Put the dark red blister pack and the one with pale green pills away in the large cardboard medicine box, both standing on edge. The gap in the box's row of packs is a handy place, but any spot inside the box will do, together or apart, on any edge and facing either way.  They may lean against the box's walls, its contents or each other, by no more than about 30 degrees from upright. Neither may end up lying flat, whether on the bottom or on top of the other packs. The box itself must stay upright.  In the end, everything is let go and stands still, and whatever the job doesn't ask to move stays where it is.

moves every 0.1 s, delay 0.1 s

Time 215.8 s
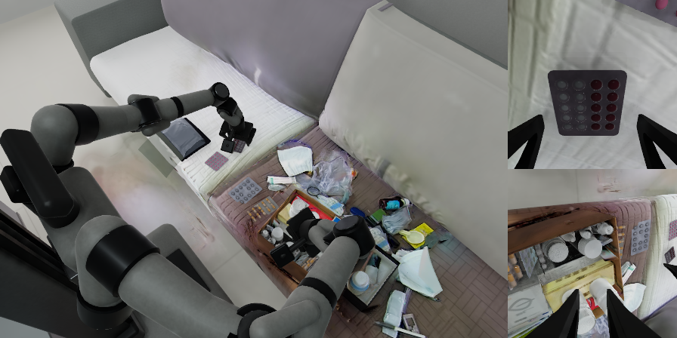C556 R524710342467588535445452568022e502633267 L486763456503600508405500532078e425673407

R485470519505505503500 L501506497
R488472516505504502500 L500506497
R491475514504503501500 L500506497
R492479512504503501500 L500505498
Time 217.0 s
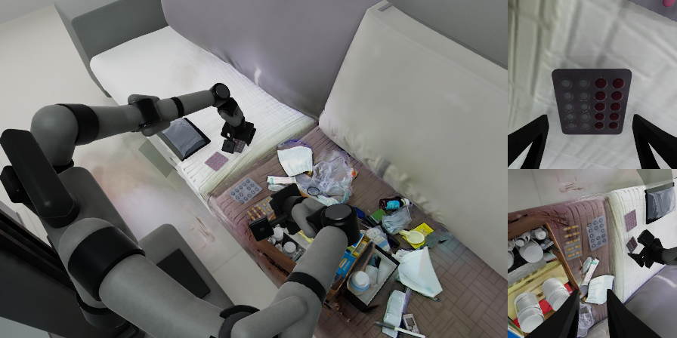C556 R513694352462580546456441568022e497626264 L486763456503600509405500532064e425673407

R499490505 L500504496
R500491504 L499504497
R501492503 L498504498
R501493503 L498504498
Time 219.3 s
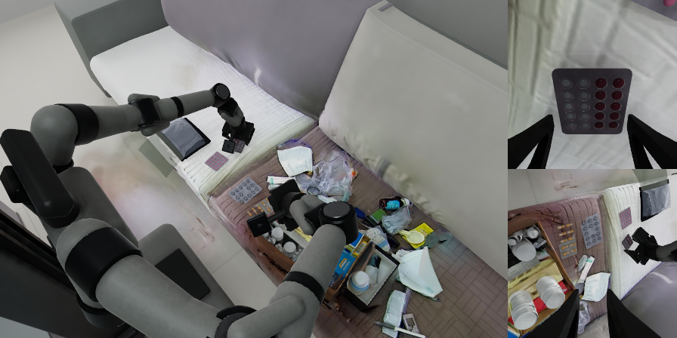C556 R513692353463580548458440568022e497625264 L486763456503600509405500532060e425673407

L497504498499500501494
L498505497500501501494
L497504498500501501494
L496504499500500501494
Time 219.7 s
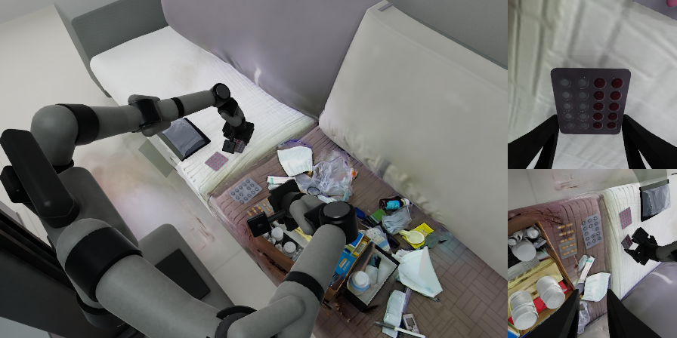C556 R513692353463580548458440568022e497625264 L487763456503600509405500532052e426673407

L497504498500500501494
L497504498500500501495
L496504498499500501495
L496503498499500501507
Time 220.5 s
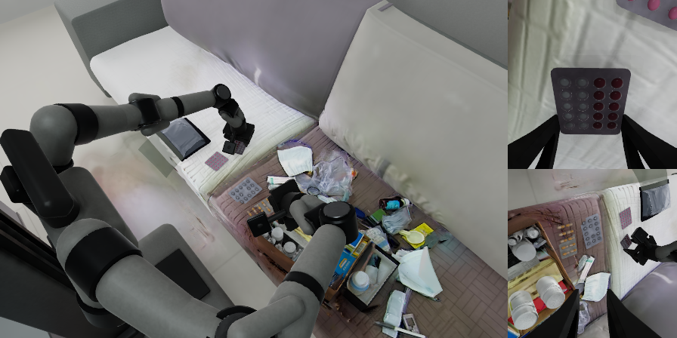C556 R513692353463580548458440568022e497625264 L487763453503600507405501532051e426672407

L497483505
L498475507
L500469509
L500473510e487485508
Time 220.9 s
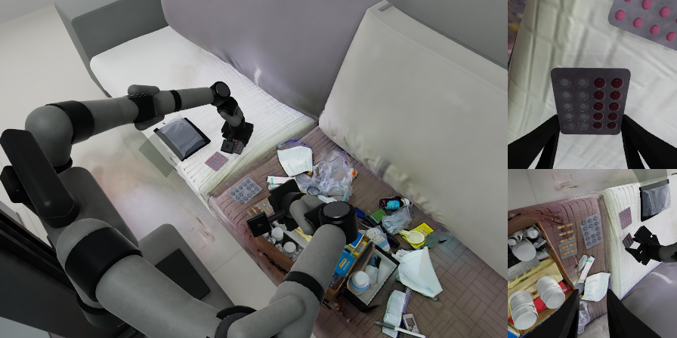C556 R513692353463580548458440568022e497625264 L485758452502600505405500532051e424666409

L500480508e488491507
L500490503
L498497503
L499498503
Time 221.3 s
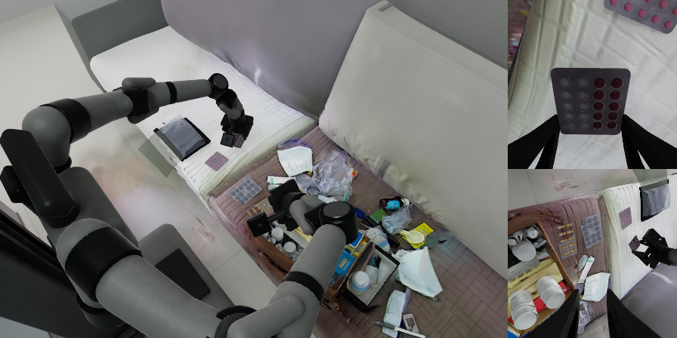C556 R513692353463580548458440568022e497625264 L486753454503600507405501532051e421663410

L500498501
L500498501
L500498502
L500498502
hold
L500498501
hold
L501498500e498499501
L506495498500500498500e498498501
L514490494499500495500e498496501
L520486490498500493500e499493501
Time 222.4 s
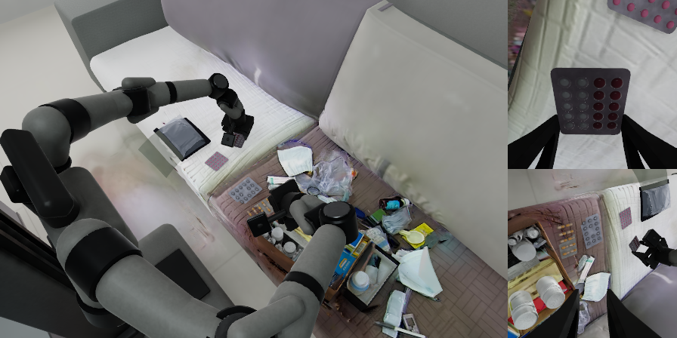C556 R513692353463580548458440568022e497625264 L487752453504600506405502531051e421662410

L527480487497500492500e499491501
L532475483496500490500e500490501
L534472477495500489500e499488501
L536469472494500488500e498486500
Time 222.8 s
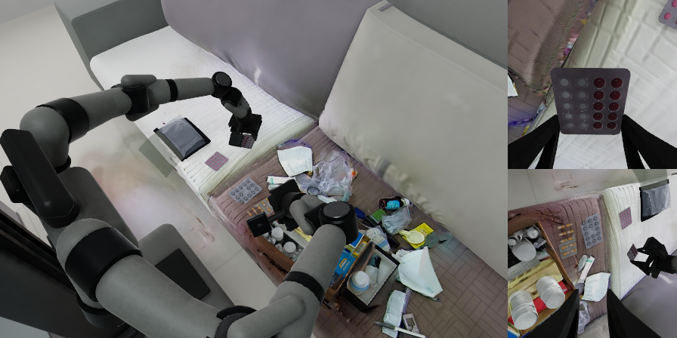C556 R513692353463580548458440568022e497625264 L497746446515599500406515530051e421660410

L535467470492499488500e498486500
L534466466491498489500e498485500
L531465461490498489500e498485500
L529465457488498490500e497484500
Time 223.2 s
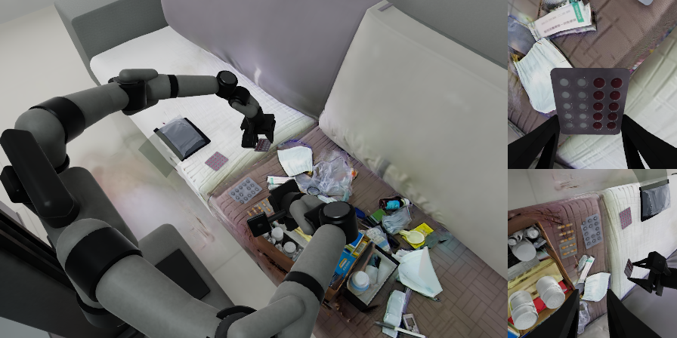C556 R513692353463580548458440568022e497625264 L511734432531594488409533524051e421655410

L524465457487498491500e498483499
L520467456486497493500e497483499
L515469453485496495500e496483499
L511472453484495496500e495482499
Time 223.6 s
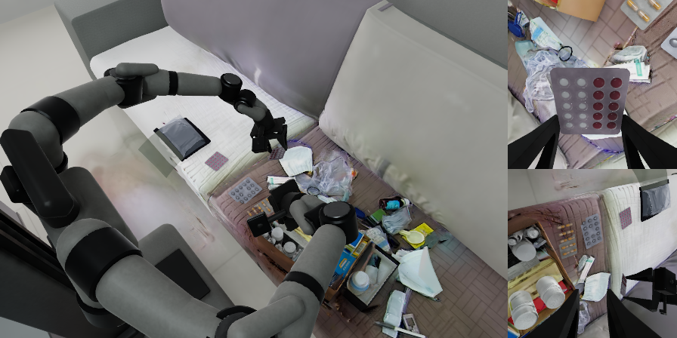C556 R513692353463580548458440568022e497625264 L521722414542586471412547512051e420649410

L505475455484494498500e495482498
L500479458484493501500e495482498
L497482460484493503500e495482497
L494486462484492505500e495483497
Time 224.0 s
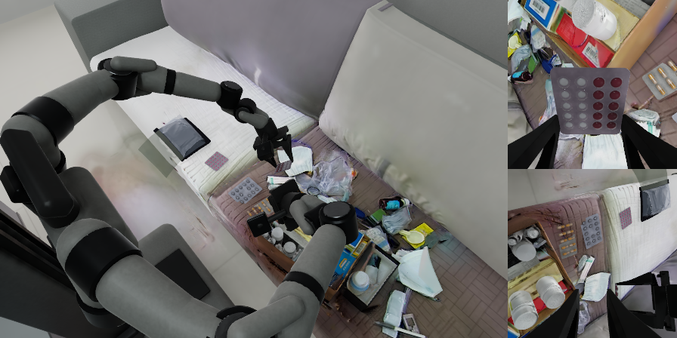C556 R513692353463580548458440568022e497625264 L523713395546577455413548492051e418643409

L490490465485491506500e494484497
L486493468486491508500e493484497
L484496472487491509500e493485497
L483499475488490510500e494485497
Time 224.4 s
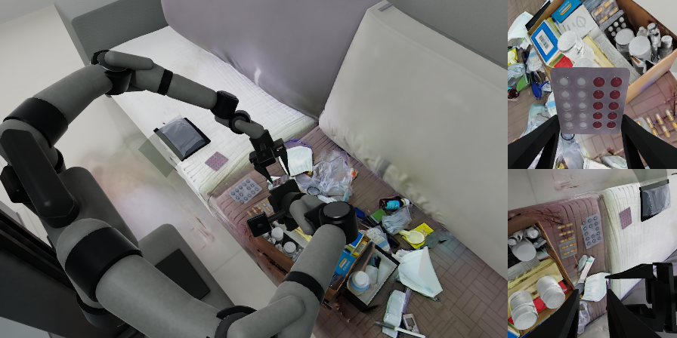C556 R513692353463580548458440568022e497625264 L519710380545570445411535471051e417637408

L481502478489490511500e494486497
L480503481490491511500e494487497
L481503484491491510500e494488497
L481504487492492510500e494489497
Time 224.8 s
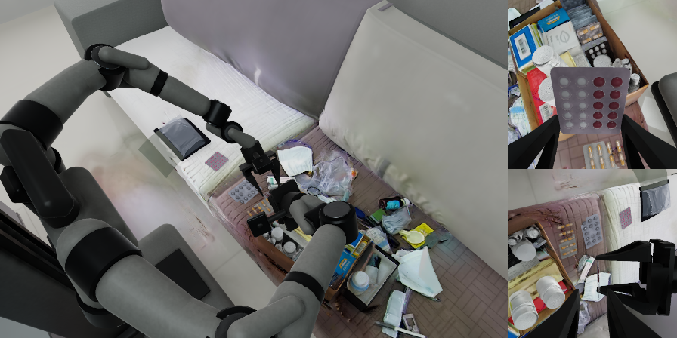C556 R513692353463580548458440568022e497625264 L512711371543567439412515455051e415632407

L482505488494493510500e495491497
L484504491495494508500e495492498
L486503492496495507500e496493498
L489503496497496505500e496495499
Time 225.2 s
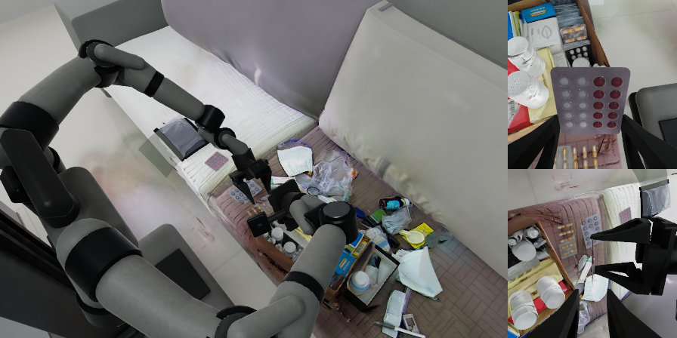C556 R513692353463580548458440568022e497625264 L506713366540566437416500446051e413629406

L494501498499497503500e497496499
L496500499e498498500
L497500500
L498500500
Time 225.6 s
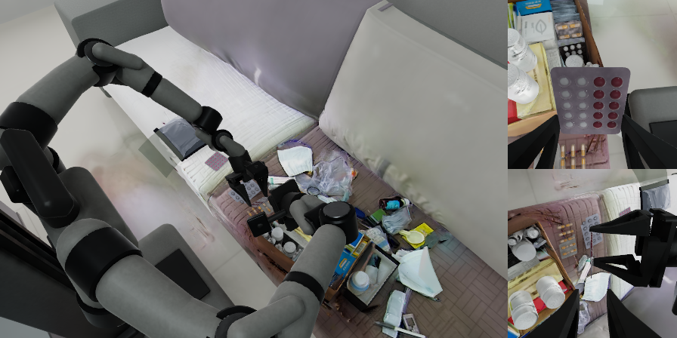C556 R513692353463580548458440568022e497625264 L504714365540567437418496443051e413629406

hold
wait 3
R499503502
R497505504
R495512508
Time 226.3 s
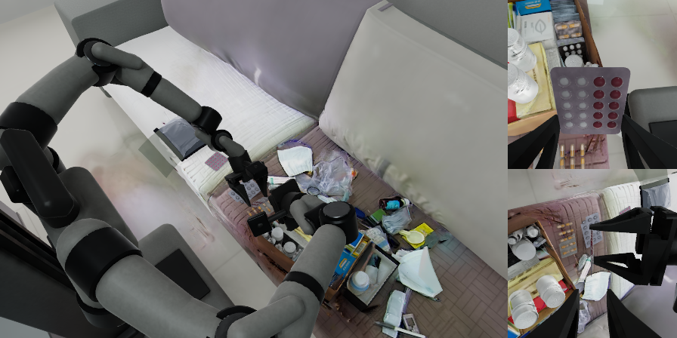C556 R513692353464580548458440568022e497625264 L504714365540567437418496443051e413628406

R492519510
R489524512
R489521512
R492513508
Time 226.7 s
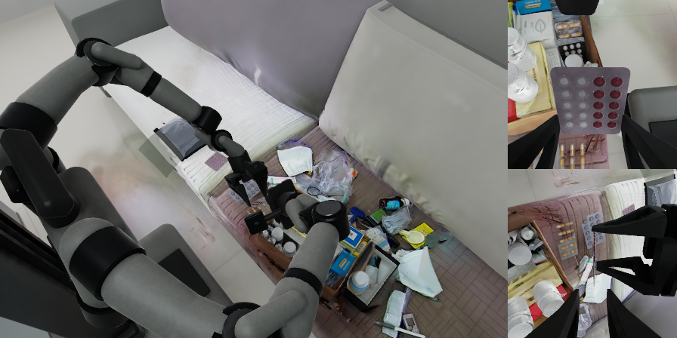C556 R511699357465580548458440568022e499627266 L503714365540567437418496443051e412628406

R493511506501499500500
R494511506
R494512506
R495508504
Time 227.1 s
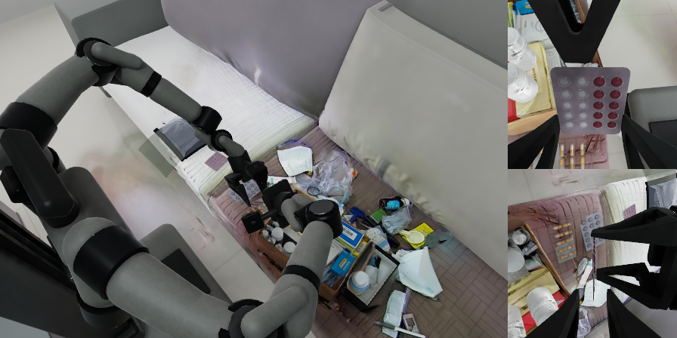C556 R510703360465580549457440568022e500629267 L503714365540567437418496443051e412628406

R495506503
R496506503
R495507503
R494507503
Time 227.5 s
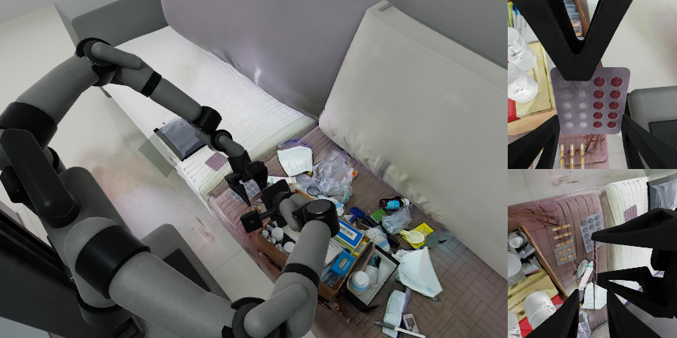C556 R509705361465580549457440568022e501630268 L503714365540567437418496443051e412628406

R495506503
R495505503
R496506503
R497504502500500500495
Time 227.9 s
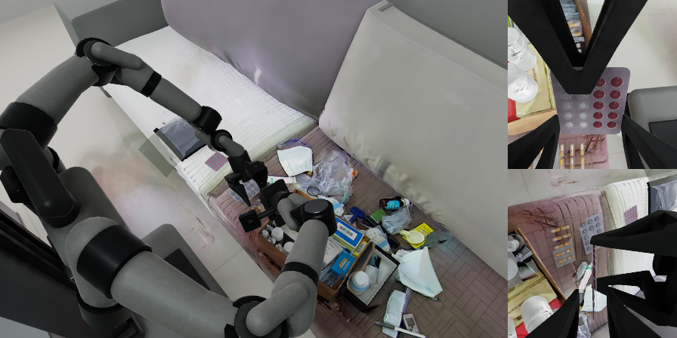C556 R508706362465580549457440568022e501631269 L503714365540567437418496443051e412628406

R497503501499500500495
R497502500500499500495
R497501500500499501495
R498501500500499500495
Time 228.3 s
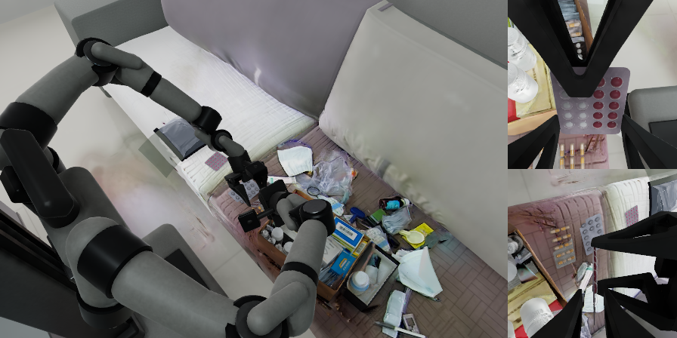C556 R508707362465580549457440568016e501631269 L503714365540567437418496443051e412628406

R498500500500500500495
R498501500500500500495
R498501500500499500495
R499501500500499500495
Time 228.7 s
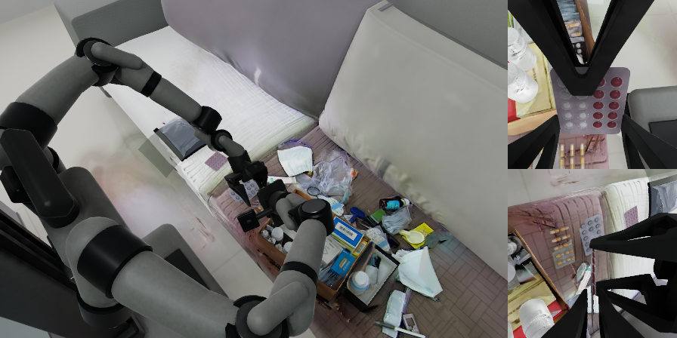C556 R507707362465580549457440568007e501631269 L503714365540567437418496443051e412628406

R499501500499500500495
hold
R498500500
hold
R498500500500499501508
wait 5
L500499500500500500528
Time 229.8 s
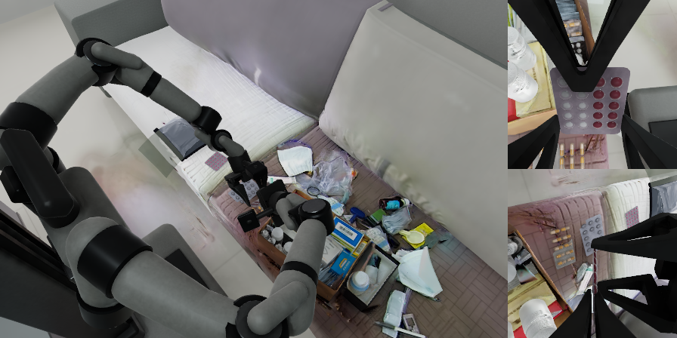C556 R507707362465580549457440568002e501631269 L503714365540567437418496443051e412628406

L500499500500500500528
L500499500500500500518
hold
hold
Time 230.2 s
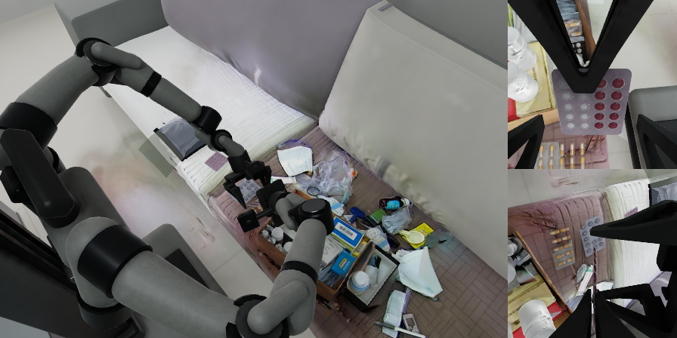C556 R507707362465580548457440568003e501631269 L503714365540567437418496443078e412628406

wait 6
R508504495497502499500e500499500
R528512481490504495500e500498501
R553520462481508490500e500497503
R567520447476510488500e499495504
